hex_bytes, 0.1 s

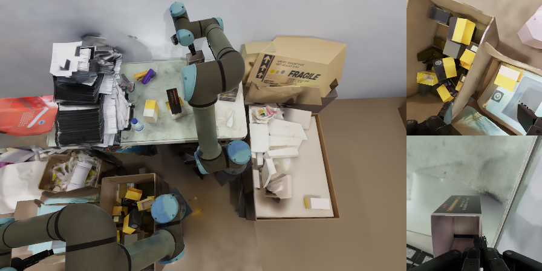R -59 1025 901, 19 98 6, -32 1 95, 2. L -681 1020 -181, 16 98 14, -88 21 -43, 87. Camera 1186, 0 94 34, 100 0 0

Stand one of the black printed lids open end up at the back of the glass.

800800800800800800FFF800800800800800800000
